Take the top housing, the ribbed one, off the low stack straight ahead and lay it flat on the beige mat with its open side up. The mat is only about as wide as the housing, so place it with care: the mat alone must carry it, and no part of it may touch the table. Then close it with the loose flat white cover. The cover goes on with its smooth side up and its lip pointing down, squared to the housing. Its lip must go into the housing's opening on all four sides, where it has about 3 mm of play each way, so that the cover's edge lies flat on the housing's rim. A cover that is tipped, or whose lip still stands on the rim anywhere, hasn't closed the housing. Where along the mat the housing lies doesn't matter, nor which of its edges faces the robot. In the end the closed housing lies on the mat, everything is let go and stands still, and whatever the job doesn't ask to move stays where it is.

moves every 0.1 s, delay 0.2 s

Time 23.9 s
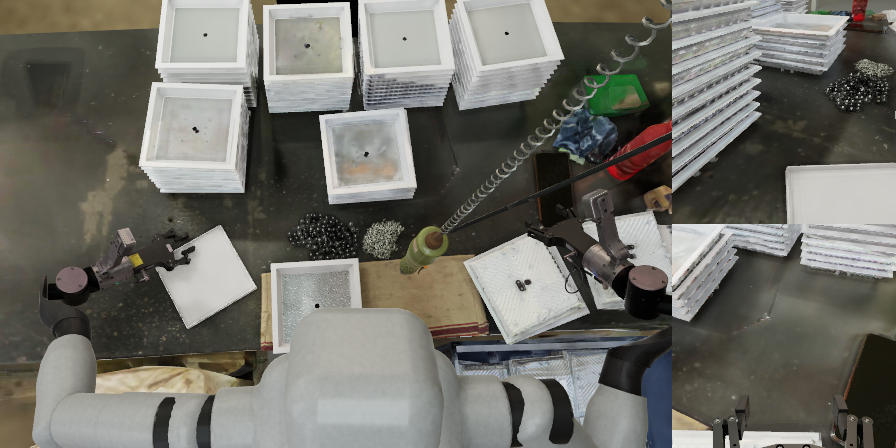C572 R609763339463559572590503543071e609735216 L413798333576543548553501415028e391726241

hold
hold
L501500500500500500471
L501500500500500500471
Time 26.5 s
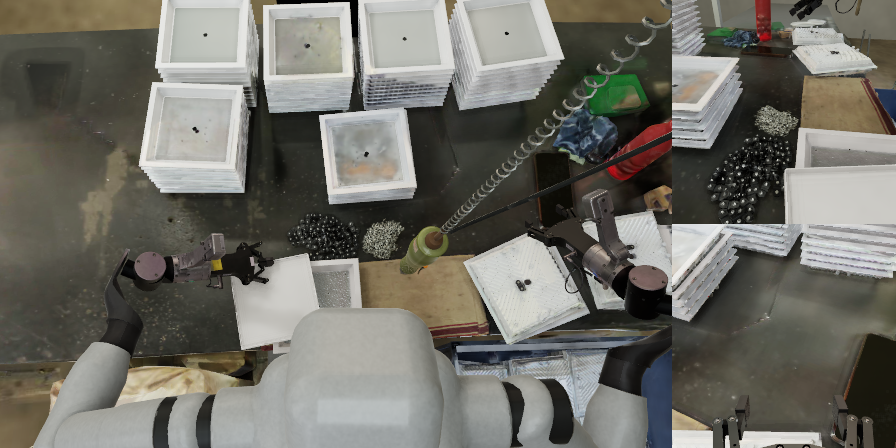C572 R609763339463559572590503543071e609735216 L469785317588544515517498402002e394731233

L511496500e507507499
L503498501
hold
hold
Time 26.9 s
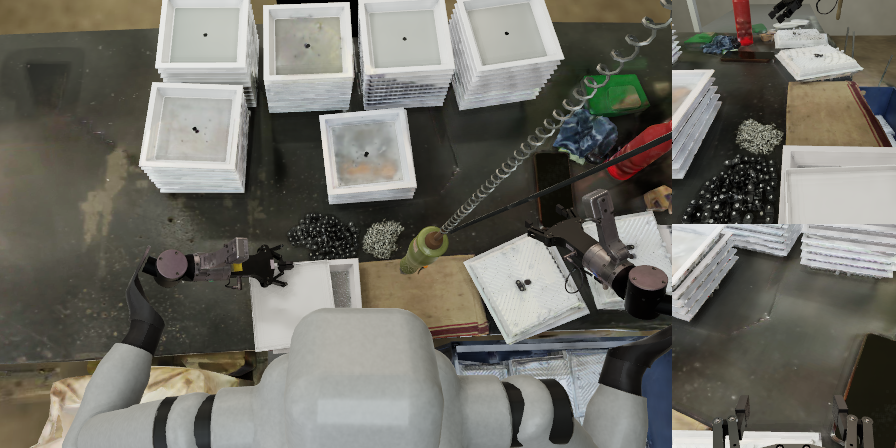C572 R609763339463559572590503543071e609735216 L475784316589544512514500401002e400737232

hold
L501501500
L501503499
L501504499
L501505499e494494505
L502505499e492492505
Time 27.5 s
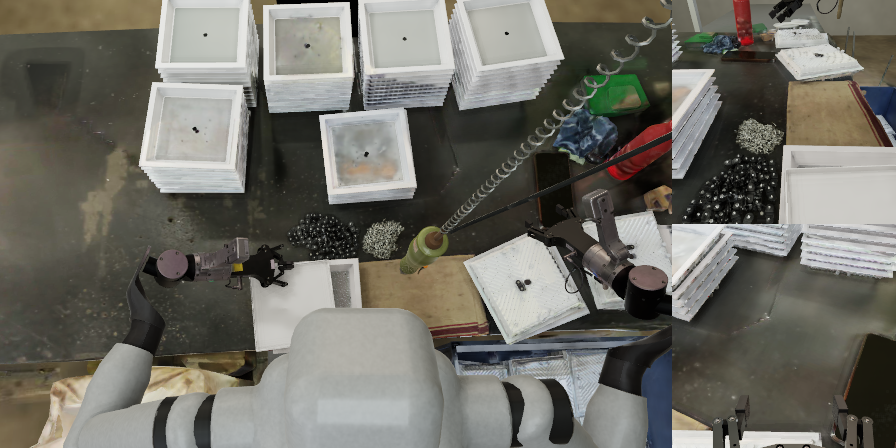C572 R609763339463559572590503543071e609735216 L476785316589544513514500401002e399737233

L499506499
L500505499
L500504499
L501504499
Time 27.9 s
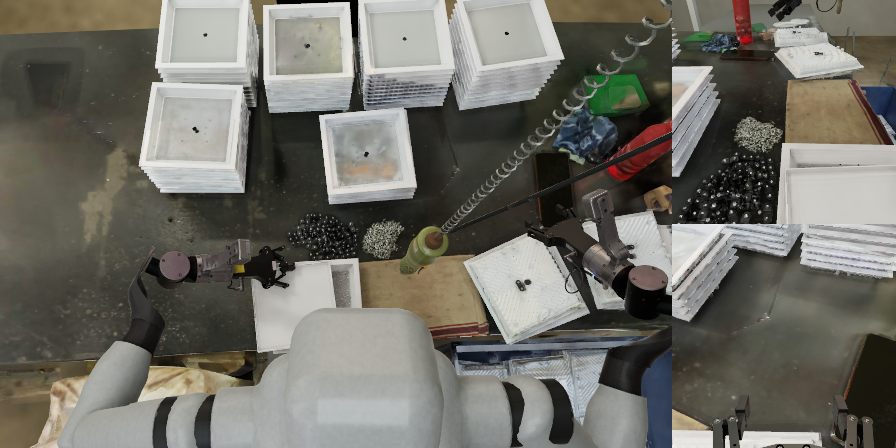C572 R609763339463559572590503543071e609735216 L476787316589544512514500401002e398735234

L502505499e496496504
L502503499e495495505
L499503499
L499504500
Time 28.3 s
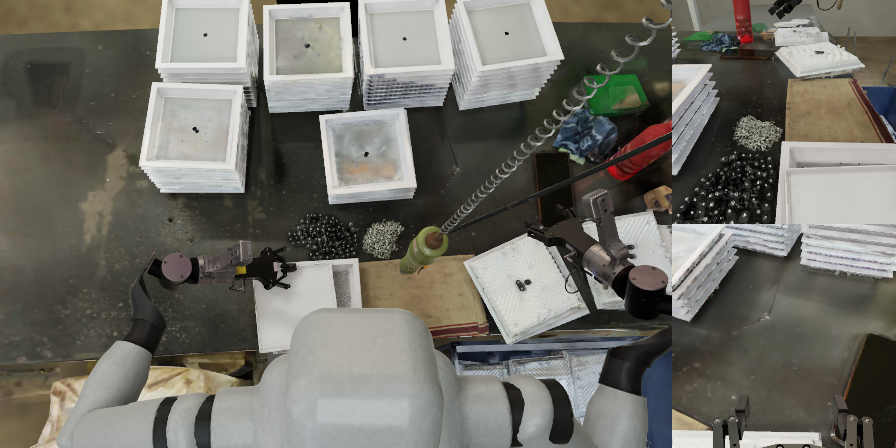C572 R609763339463559572590503543071e609735216 L477788315589544513514500401002e398735234

L499505500
L500504501
L500506500
L500500500
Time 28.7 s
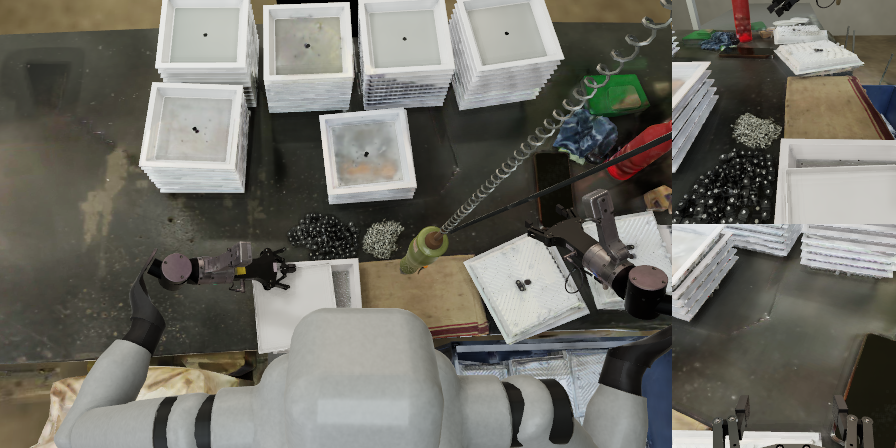C572 R609763339463559572590503543071e609735216 L476789316589544513514500401002e397735235

L500500500
hold
hold
L499500500500500500522
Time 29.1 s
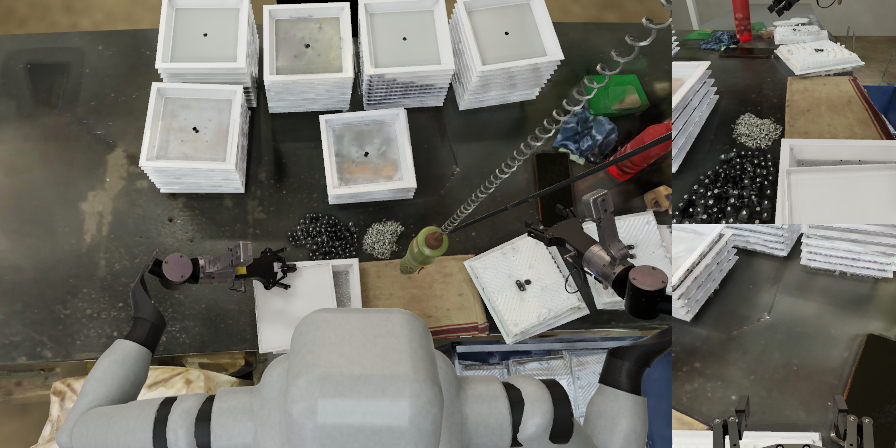C572 R609763339463559572590503543071e609735216 L477789316589544513514500401002e398735235

L499500500500500500522
L494479496501494494518
L488459492502488488505
L480455479503486487513
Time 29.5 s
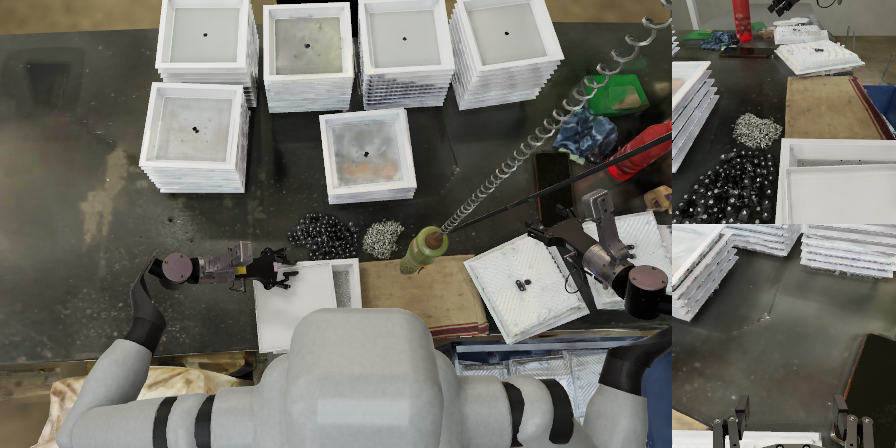C572 R609763339463559572590503543071e609735216 L476785316590540516518500402022e396732231

L477457470503487487513
L476458466503487488509
L476458467503487488500e495452452
L477458466503487488500e509461446
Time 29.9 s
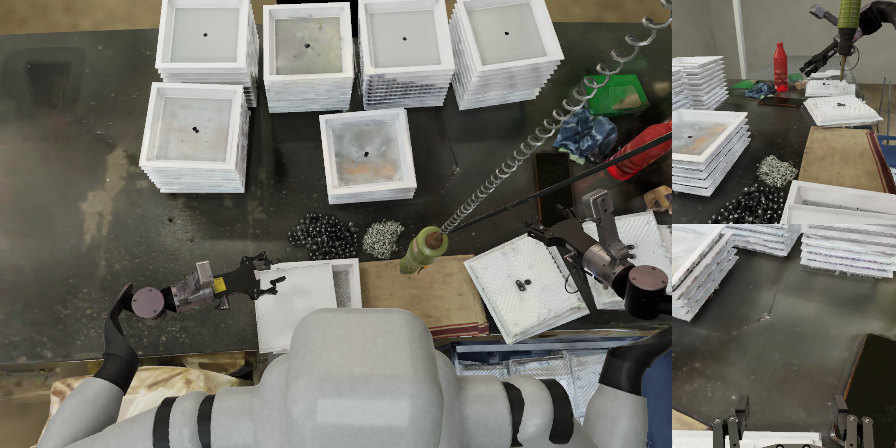C572 R609763339463559572590503543071e609735216 L468765308591520538538502408034e392718213

L476458467504486488500
L485476480482489482500
L494495493459495476500
L501502496453500474500
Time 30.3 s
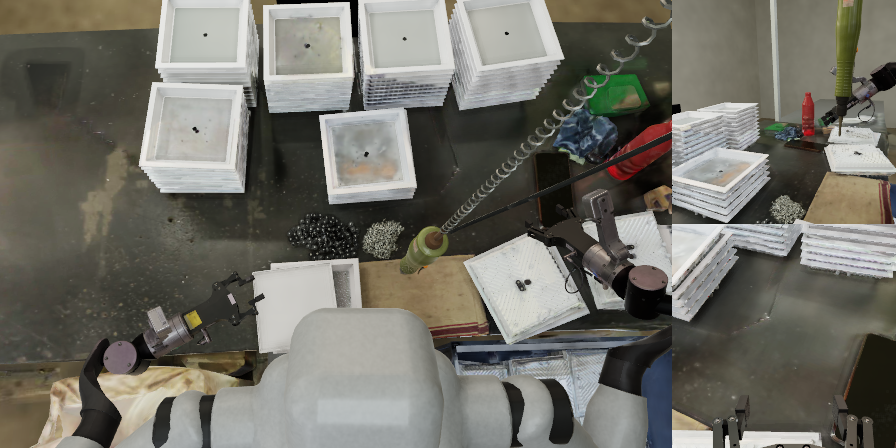C572 R609763339463559572590503543071e609735216 L459749297584502554554486417035e394705198

L502501497453500474500e497495502
L502501497453499473500e502501498
L500498500454497473500
L500500500474499486500
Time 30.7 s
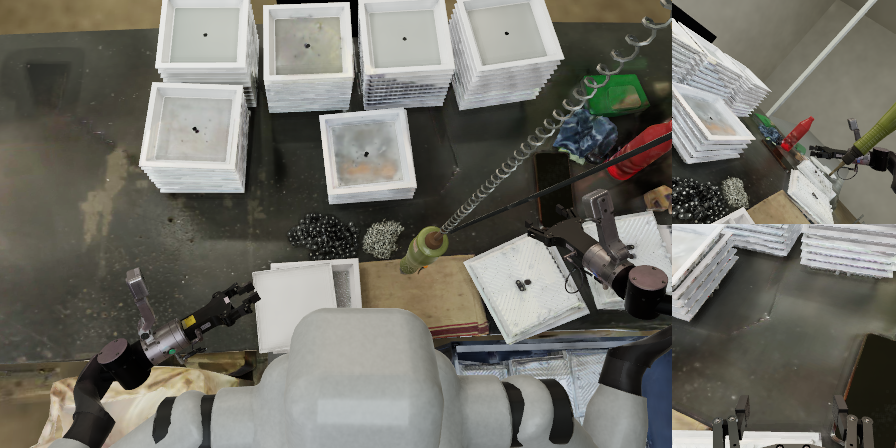C572 R609763339463559572590503543071e609735216 L460750296585503553533418453035e392700198

L501501498494501497500e501501499
Le503503497
hold
hold
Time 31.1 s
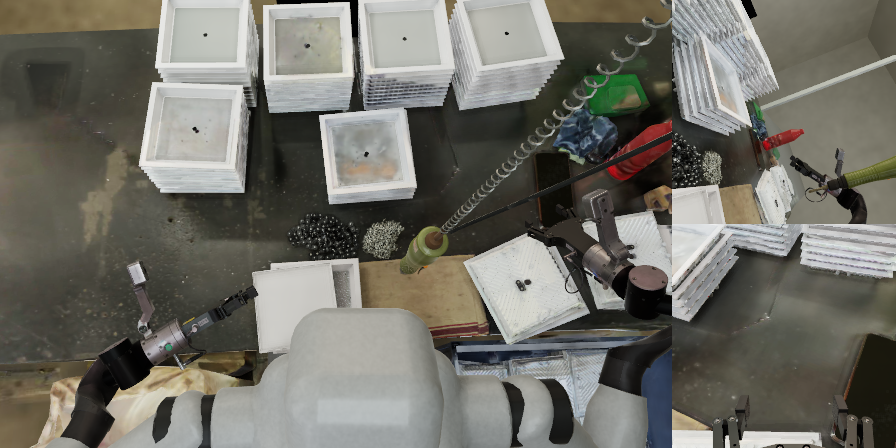C572 R609763339463559572590503543071e609735216 L460750296585504553521406473035e392699198

hold
L495505499499498499500e503502496
L483521494497492497500e509507489
L470542484494486494500e517514482
L467560470490482491500e524520476
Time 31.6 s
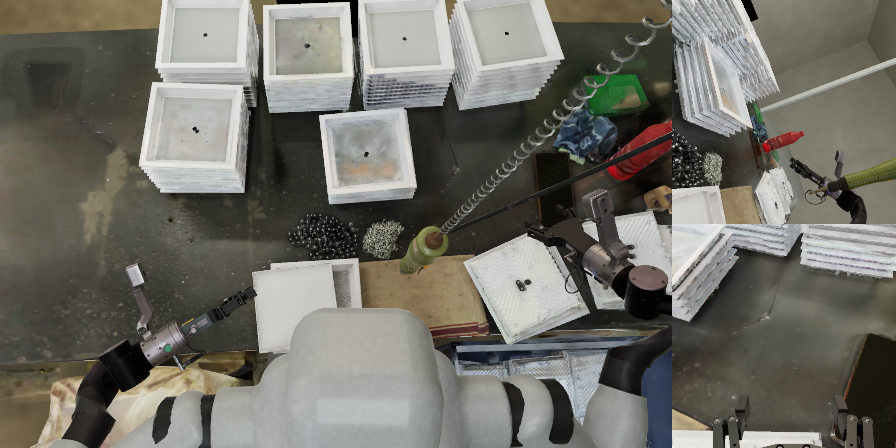C572 R609763339463559572590503543071e609735216 L457752295582503557520405475035e395702196

L477569456489481489500e530524475
L494568445489483489500e532525477
L510559442489487489500e532523481
L518543450491492490500e527519486
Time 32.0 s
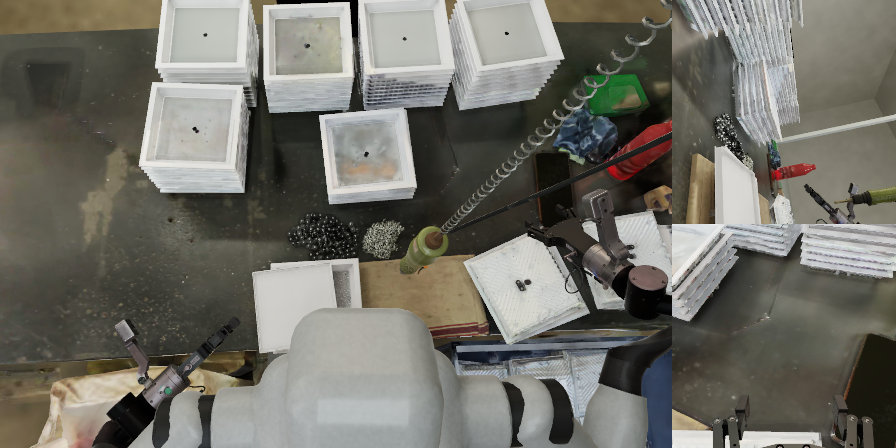C572 R609763339463559572590503543071e609735216 L449778278566500575510401492035e405709188

L516525468495495494500e518513492
L508510488498498498500e507506497
L502502498
hold
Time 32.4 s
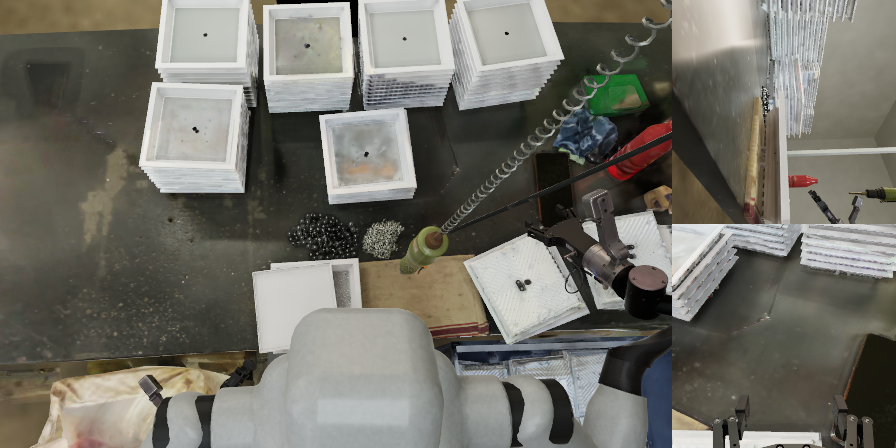C572 R609763339463559572590503543071e609735216 L455790264560501580500400501035e413714184

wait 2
L504500505
L507500510
L510499512
L511499512
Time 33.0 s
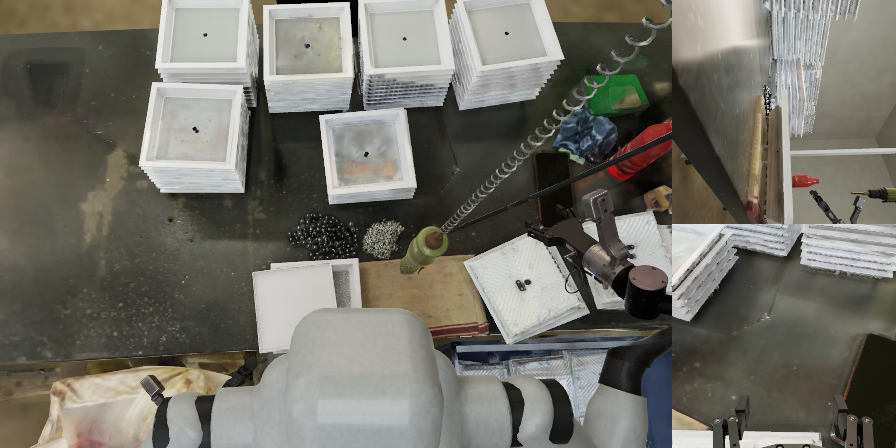C572 R609763339463559572590503543071e609735216 L456790266560501580501400501035e413715184

L511499512
L509499511
L508499509501500499495
L507499508501500499495
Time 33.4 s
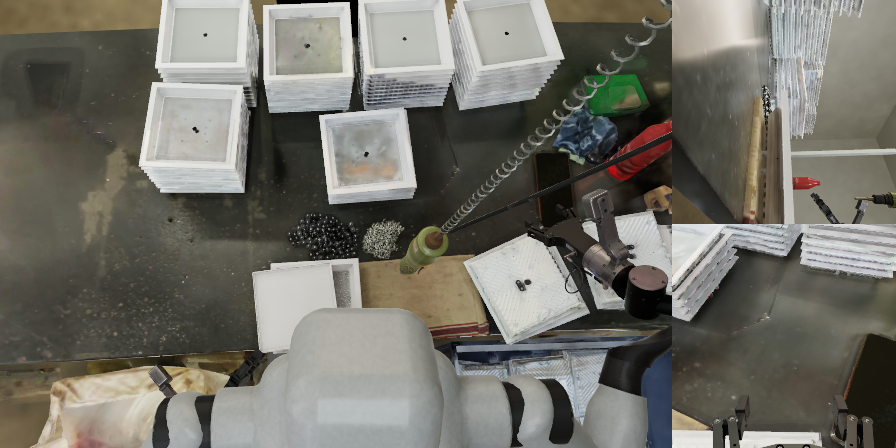C572 R609763339463559572590503543071e609735216 L459790270560501580501400501035e414717184

L505499505500500500466
L502499502500500500468
L501499500500499500480
L500500499500499500490
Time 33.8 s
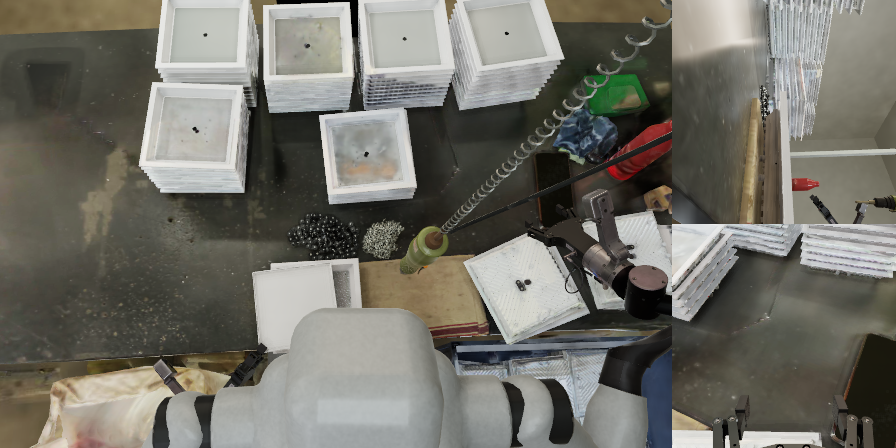C572 R609763339463559572590503543071e609735216 L461790273560500580500400500010e415719185

L500500499500500499490
L500500500500500500490
L501485500
L500469500
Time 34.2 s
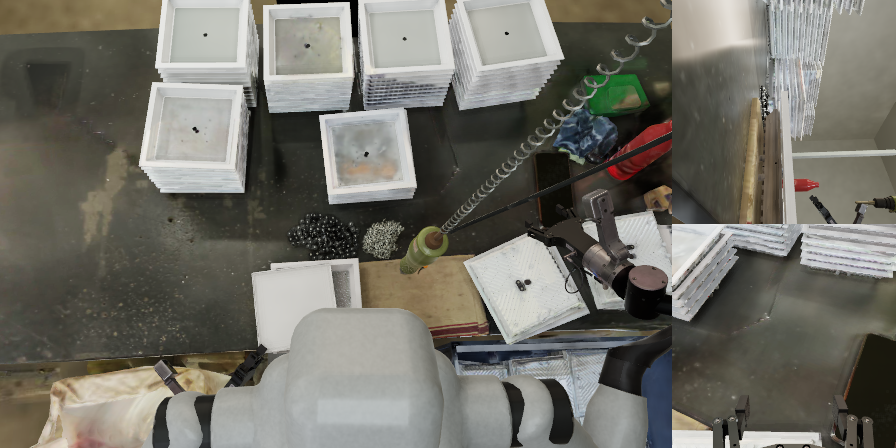C572 R609763339463559572590503543071e609735216 L461790272560500580500400500010e414717184

L497464510500498500490
L495466520499496500490
L494465525504496506490
L494464525508496512490
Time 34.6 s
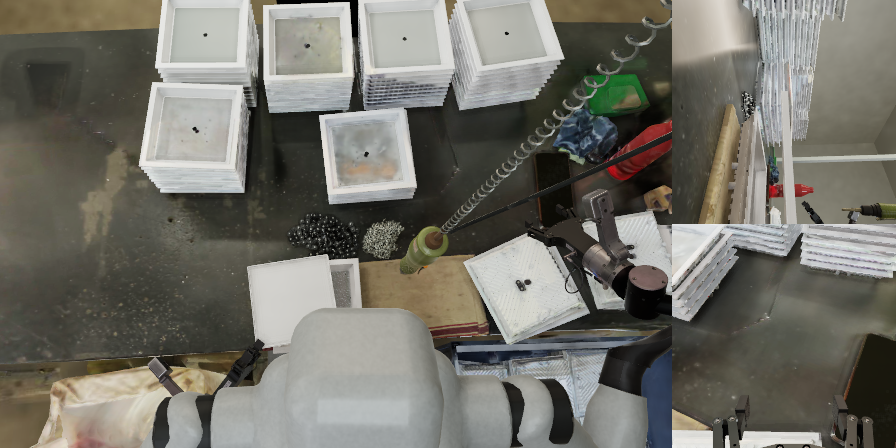C572 R609763339463559572590503543071e609735216 L460777277557501582500400501010e413709181

L494464526509495514490
L494465526508495514490
L494465526508495514490
L494464525508495515490
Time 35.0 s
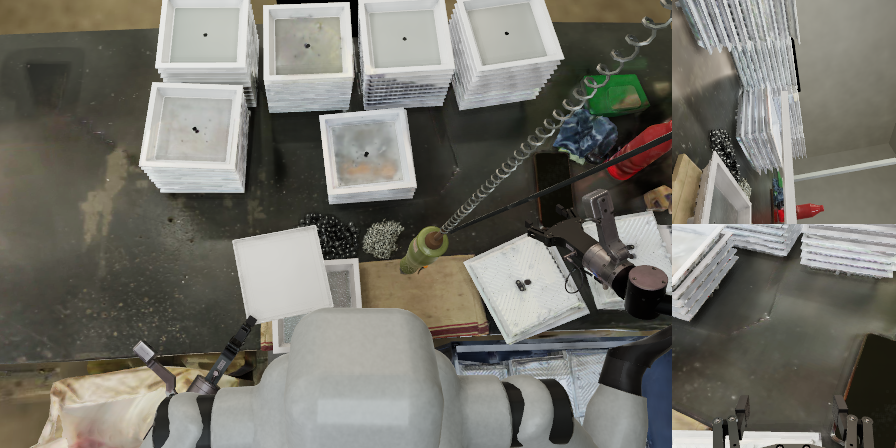C572 R609763339463559572590503543071e609735216 L457764288551503586520402491010e414703179

L497478515517498528490
L499492504525501541490e523508488
L498500501526501544490e529512487
L495499502527500544490
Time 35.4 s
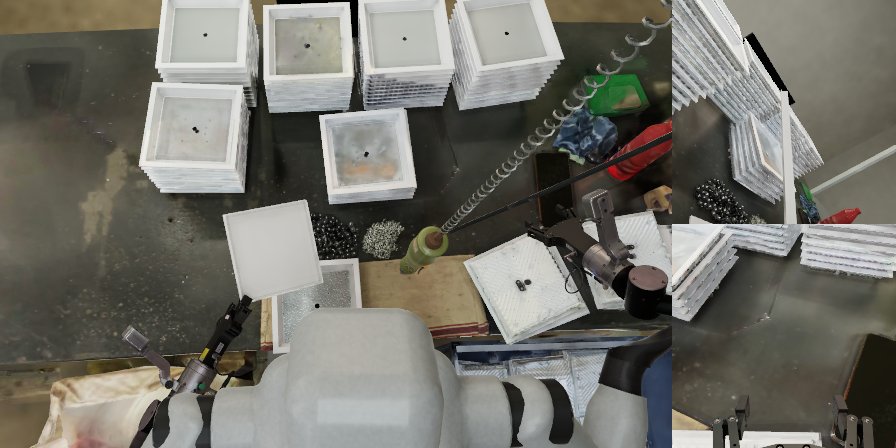C572 R609763339463559572590503543071e609735216 L457755293549504587558424471010e418701176

L496499502527501544490
L497499502527500544490
L497499502527500544490e544520491
L496499502527500544490e553524493
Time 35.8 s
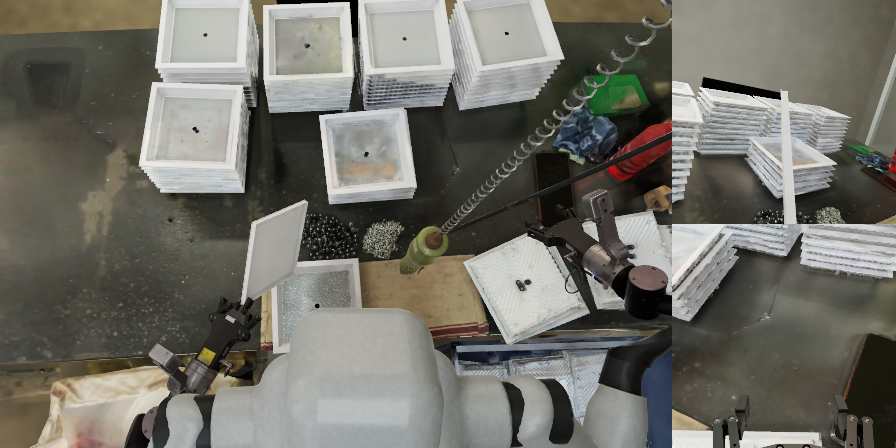C572 R609763339463559572590503543071e609735216 L456755294548504588588493452010e430706172

L494498504527500544490
L495498503527500544490
L495497503528500545490
L494498504528499544490e561529520
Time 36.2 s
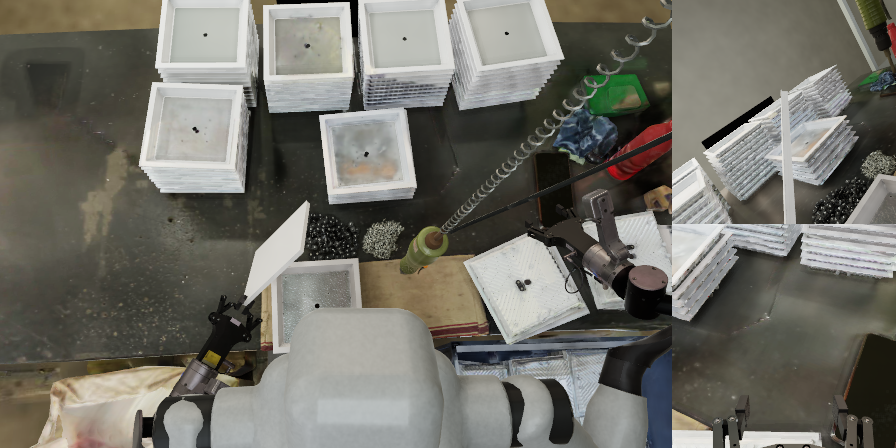C572 R609763339463559572590503543071e609735216 L457756293549505587564566460010e450715173

L493497505529499544490e527513512
L498497501531502550490e497498498
L502496499524503539490
L507494496518505528490e493496496
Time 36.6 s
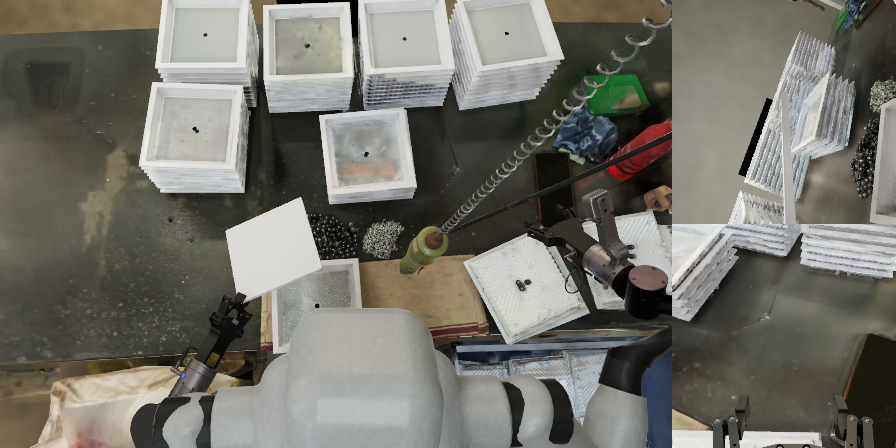C572 R609763339463559572590503543071e609735216 L453756295544505590524596483010e465722177

L507494495512505517490e493496496
L505497497504503504490
hold
hold
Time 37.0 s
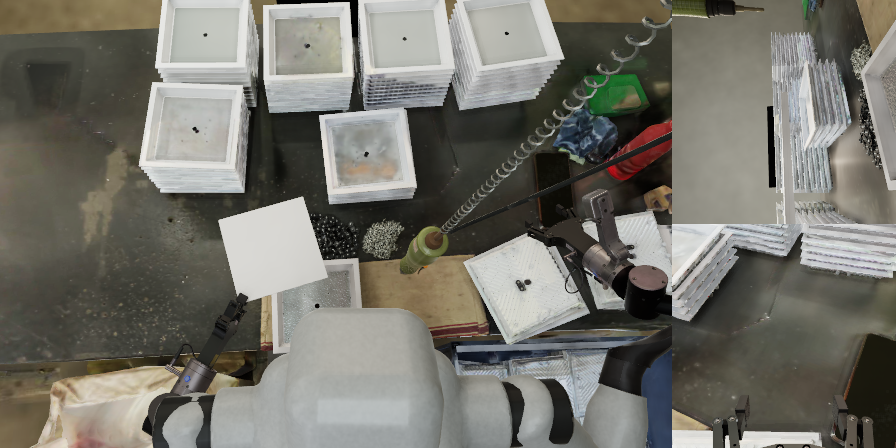C572 R609763339463559572590503543071e609735216 L455755294547503588498600497010e464721176

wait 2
L500505500e496501500
L502516498501501498490e484503499
L505531493501504496490e468505500
L510544486501507496490e455507502
